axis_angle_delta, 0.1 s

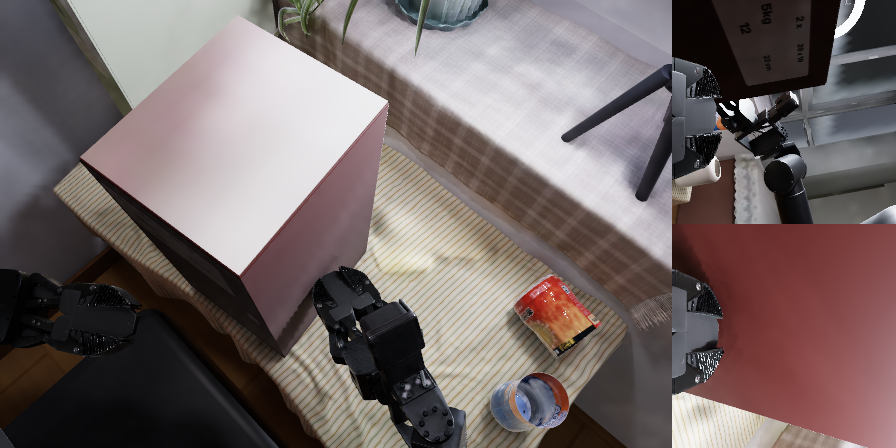R 331 -47 150, 30 85 -44, 94 -33 0, 0. L 122 65 243, 56 -82 11, -80 -57 -17, 0. Camera 189 -185 768, 30 28 -91, 68 -73 0

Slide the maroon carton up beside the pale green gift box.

right position: -0.1 1.8 0.5; rotation: 0.83 0.02 0.55 1.4
left position: 0.0 0.0 0.0
